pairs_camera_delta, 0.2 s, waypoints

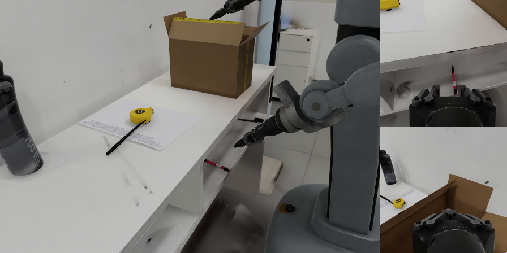R 75 -378 1102, -86 51 3, -23 -43 87, 0. L 148 49 949, -53 36 76, 67 -37 64, 35. Camera 642, -2 -88 -47

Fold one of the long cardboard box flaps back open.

R: position x=-41 y=+16 z=-19 rotation rx=+1.6 ry=-1.6 rz=-2.1 | L: position x=-9 y=+33 z=+52 rotation rx=-2.0 ry=+1.2 rz=-1.0 grip=-1
